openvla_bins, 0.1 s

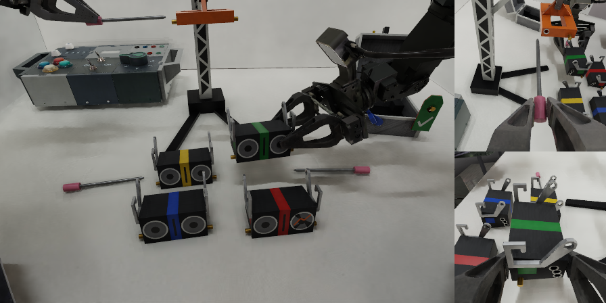R 85 -28 431, -91 42 6, -17 -49 86, 54. L -215 -210 429, 90 28 34, 17 50 -85, 11. Camera 315, -2 -79 -61

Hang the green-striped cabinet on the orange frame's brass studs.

117 116 124 122 129 127 47 128 128 128 128 128 128 0
